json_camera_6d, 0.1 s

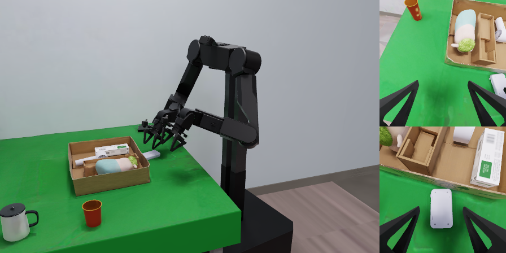R -218 97 1923, -46 89 -4, -59 -28 76, 88. L -104 88 1661, -55 83 -4, -50 -30 81, 98. Base. Camera 827, 0 -94 -34
{"right": {"position": [-0.218, 0.097, 1.923], "rotation": [-0.661, -0.373, -0.651, -0.590, -0.277, 0.758], "gripper": 0.088}, "left": {"position": [-0.104, 0.088, 1.661], "rotation": [-0.665, -0.466, -0.584, -0.503, -0.297, 0.811], "gripper": 0.098}, "base": [0.000, 0.000, 0.000]}

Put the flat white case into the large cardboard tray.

{"right": {"position": [-0.217, 0.098, 1.925], "rotation": [-0.661, -0.369, -0.653, -0.591, -0.279, 0.757], "gripper": 0.089}, "left": {"position": [-0.104, 0.088, 1.661], "rotation": [-0.666, -0.464, -0.584, -0.504, -0.297, 0.811], "gripper": 0.100}, "base": [0.000, 0.000, 0.000]}
